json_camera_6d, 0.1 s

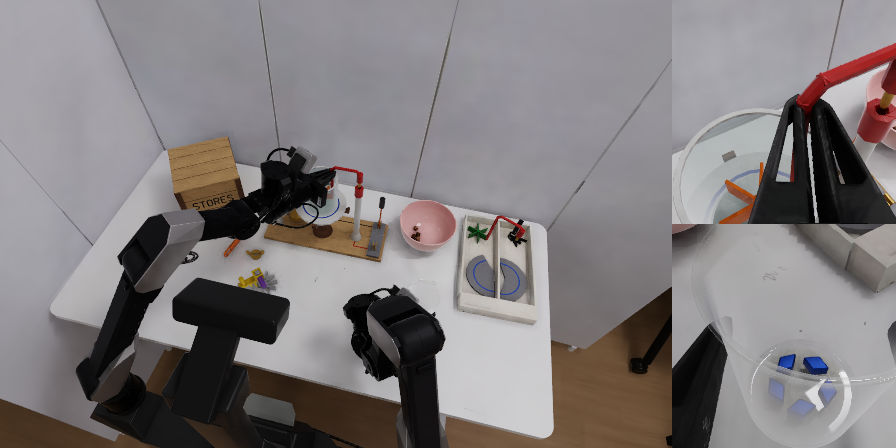R 191 187 980, 72 -33 61, 66 60 -45, 73. L -13 -117 969, 69 -46 56, 72 56 -41, 7. Camera 965, 0 -59 -81
{"right": {"position": [0.191, 0.187, 0.980], "rotation": [0.220, -0.724, -0.654, 0.660, 0.604, -0.447], "gripper": 0.073}, "left": {"position": [-0.013, -0.117, 0.969], "rotation": [0.122, -0.686, -0.717, 0.718, 0.560, -0.413], "gripper": 0.007}}

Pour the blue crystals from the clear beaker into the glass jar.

{"right": {"position": [0.192, 0.188, 0.980], "rotation": [0.219, -0.725, -0.653, 0.660, 0.603, -0.448], "gripper": 0.032}, "left": {"position": [-0.013, -0.107, 0.978], "rotation": [0.128, -0.690, -0.713, 0.719, 0.559, -0.412], "gripper": 0.000}}
